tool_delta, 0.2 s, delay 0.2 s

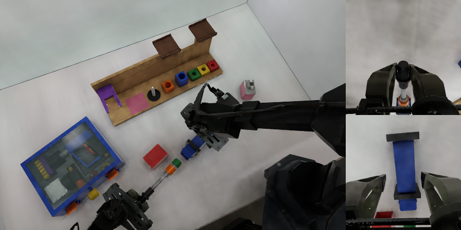R 91 684 197, 12 99 11, 65 0 -76, 56. L -103 712 -7, 21 95 21, -71 1 70, 20. Camera 763, -1 94 35, 100 1 0

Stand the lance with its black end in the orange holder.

R493488473503497504500 L487510487502496502480
